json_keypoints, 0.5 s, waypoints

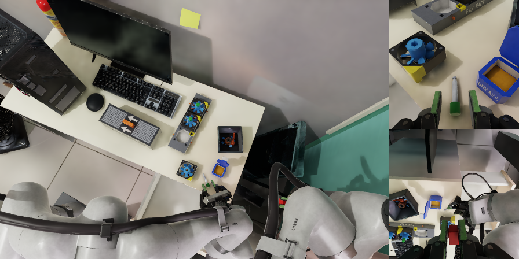R 433 -376 326, -4 25 -97, -98 -17 0, 12. L 396 -143 38, 54 65 -54, 76 -65 -1, 34. Camera 294 -122 1147, 26 13 -96, 47 -88 1
{"right": {"points": [437.8, -406.0, 441.6, 448.8, -372.8, 325.7, 417.0, -378.4, 325.6]}, "left": {"points": [331.2, -220.1, 102.5, 416.7, -159.9, 37.9, 375.9, -125.3, 38.2]}}

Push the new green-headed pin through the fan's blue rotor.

{"right": {"points": [437.5, -405.5, 441.1, 442.2, -373.3, 325.2, 422.5, -376.8, 325.1]}, "left": {"points": [332.7, -217.6, 81.0, 417.8, -157.1, 16.0, 376.5, -122.7, 16.2]}}
